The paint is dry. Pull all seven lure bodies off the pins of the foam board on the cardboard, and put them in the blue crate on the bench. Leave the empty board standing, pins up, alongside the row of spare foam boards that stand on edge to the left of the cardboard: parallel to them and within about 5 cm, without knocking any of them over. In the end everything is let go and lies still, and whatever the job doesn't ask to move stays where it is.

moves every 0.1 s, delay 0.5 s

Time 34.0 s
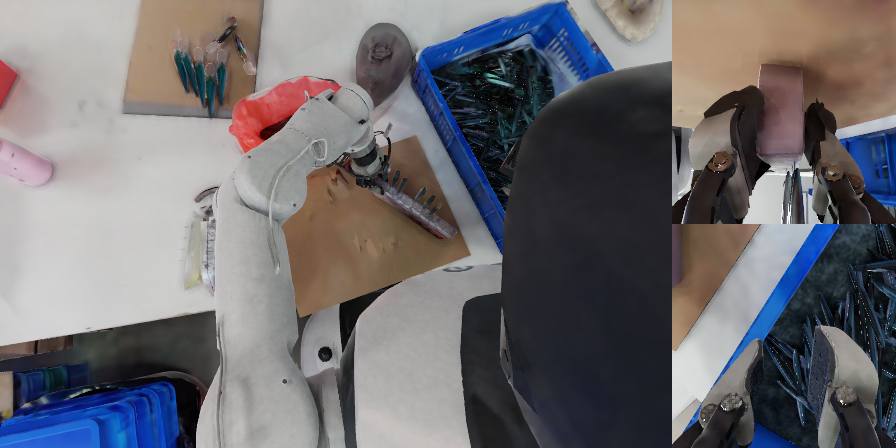C577 R592702314456584532555498583028e670604255 L528728324536588469560503580022e473627288

R461514501506503515500
R471512513504503510500
R476508515502502507500
R484504515502501504500
R488503510
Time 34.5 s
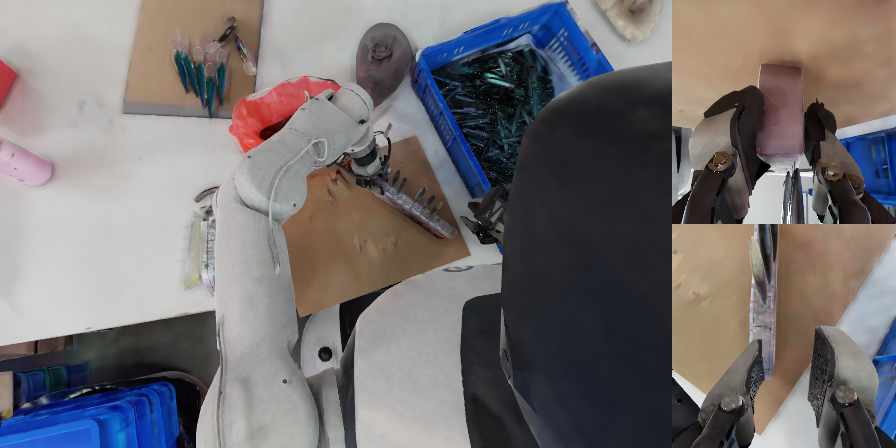C577 R567702300435558548558497582028e671620251 L528728324536588469560503580022e473627288

R494501505
R497499502
hold
hold
R500500500500500500472
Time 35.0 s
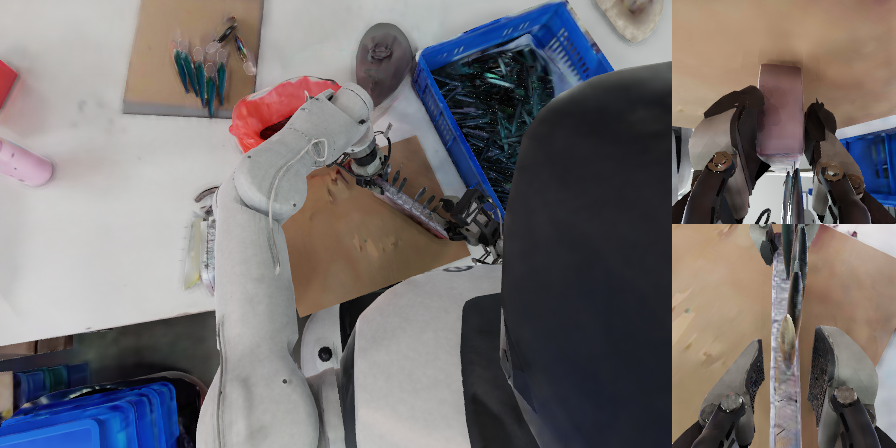C577 R554707305429546553560501580028e666644243 L528728324536588469560503580022e473627288

R500500500500500500472
R500498500500500500485
R500495500500500500492
R500483500500500500492
R500472500501500500492
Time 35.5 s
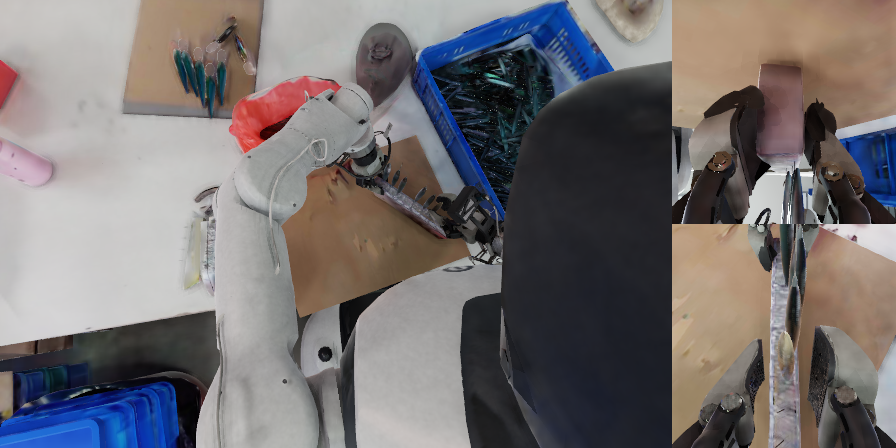C577 R554707306429546553560501580015e665646243 L528728324536588469560503580022e473627288

R515471499500499499492 L498501501
R532477498498499497492
R546485510496499490492
R550487520493497486492
R552491530493497484492
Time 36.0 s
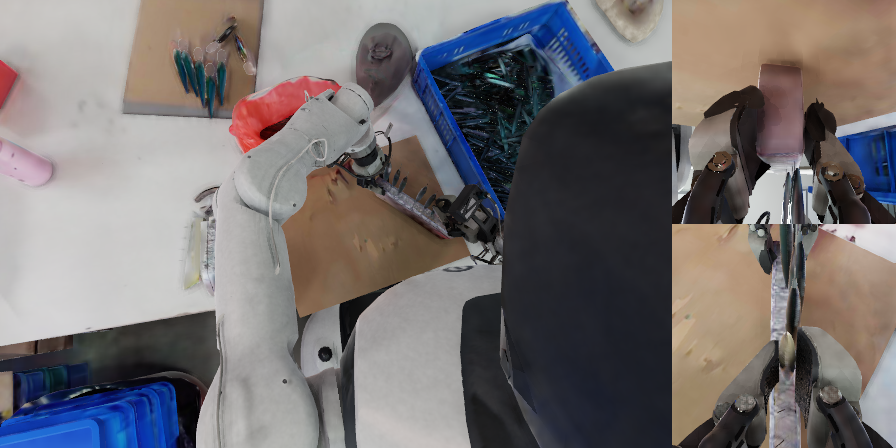C577 R554701306429546553560500580009e667638246 L528728324537588469560503580022e473627288

R554495535493497482492
R554504535491498482492
R553509536491498481492
R548521533491498481492
R543529529490498482492
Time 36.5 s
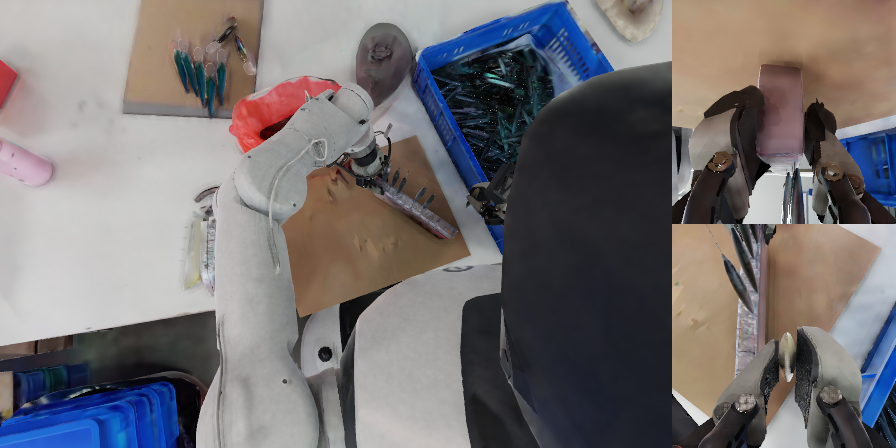C577 R572694309434560546558502581009e671610254 L528728324536588469560503580022e473627288

R534538520490499484492
R518529511494500491492
R514538505491498489492e473484550
R514544504489498485492
R511546503489497483492
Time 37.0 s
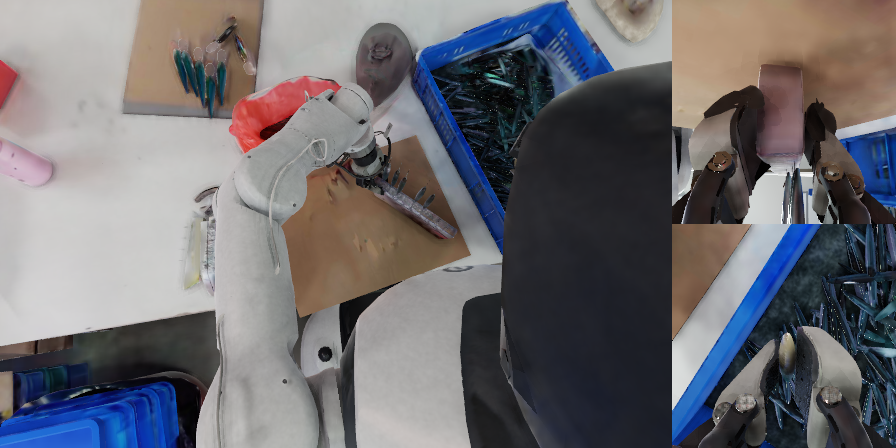C577 R599700325458586529553498584009e668599259 L528728324536588469560503580022e473627288

R503534498490497486492
R501523498492497487492
R499511499496498493492
R498504499
hold
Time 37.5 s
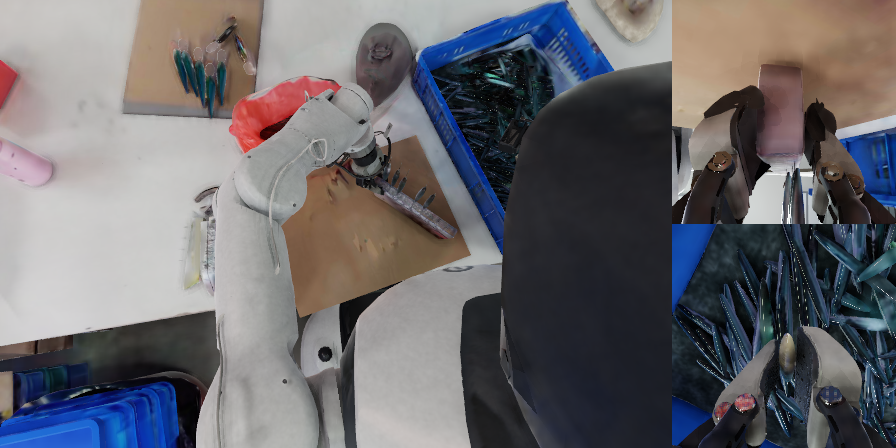C577 R609718331479597514552499585009e659601278 L528728324536588469560503580022e473627288

hold
hold
R500501499500500500520
R500500500500500500520
R497487499503501505515
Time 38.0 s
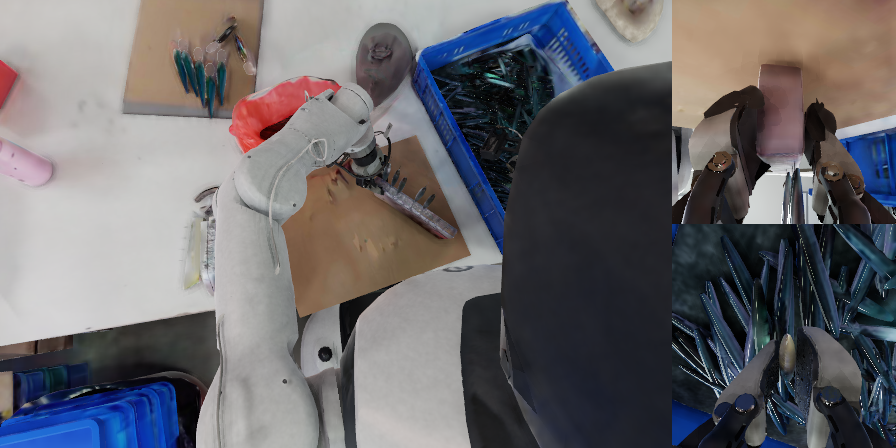C577 R610726330492600504549500587009e648602291 L528728324536588469560503580022e473627288

R495474498506501509500
R488463494509502513500
R480459489510502516500
R468461480511503518500
R458463475512503519500
R450471469511502520500
